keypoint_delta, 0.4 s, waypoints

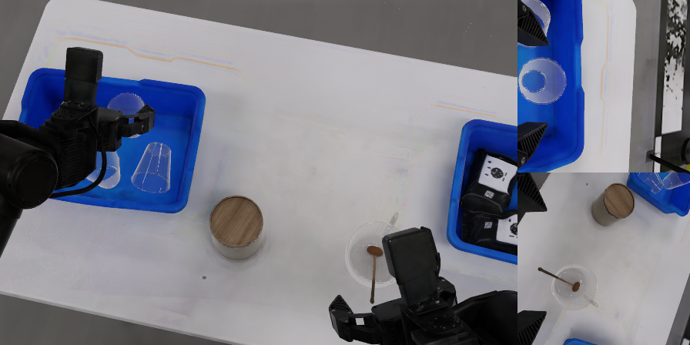R 158 903 170, -13 87 48, 97 0 26, 104. L -231 1015 498, 12 76 64, 99 -1 -17, 86. Camera 1138, 0 94 35, 100 0 0

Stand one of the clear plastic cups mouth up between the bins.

R500500500 L500554521494501501503501499
